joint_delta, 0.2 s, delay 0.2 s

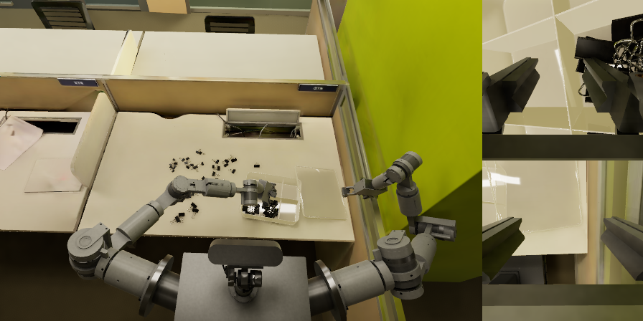R joints 128 -43 -79 -114 65 134 43, 402 -478 272, 24 3 -97, -4 -100 -4, 74. L joints 12 105 19 -45 -76 38 20, 494 -143 50, 27 -37 -89, -88 27 -38, 45. Camera -178 8 1437, 54 1 -84, 4 -100 1

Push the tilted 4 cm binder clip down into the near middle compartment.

L502520501524489504506499
